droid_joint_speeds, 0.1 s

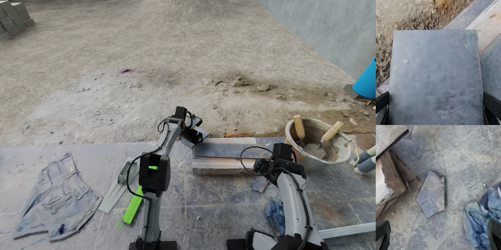R joints -20 71 58 -56 10 23, 248 -324 160, 29 -28 -92, -70 -71 0, 98. L joints -14 129 116 -51 26 22, 503 4 136, 28 -53 -80, -71 -68 20, 89. Camera -46 44 868, 66 0 -75, -2 -100 -2

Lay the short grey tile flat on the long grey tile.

[0.00, 0.00, 0.00, 0.00, 0.00, 0.00, 0.00, -0.24, 0.07, 0.14, -0.01, 0.10, 0.38, 0.50]
